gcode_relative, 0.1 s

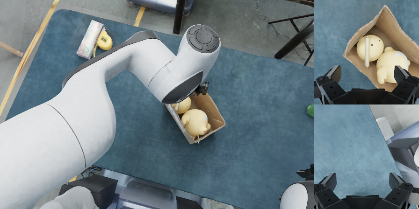R 278 -414 305, -4 -3 -100, -87 49 2, 85. L 506 -50 249, 0 0 -100, -3 -100 0, 85. Camera 261 -17 943, 24 6 -97, 24 -97 0

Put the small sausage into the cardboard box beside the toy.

T2 G91 G1 X0.4 Y-0.2 Z0.4
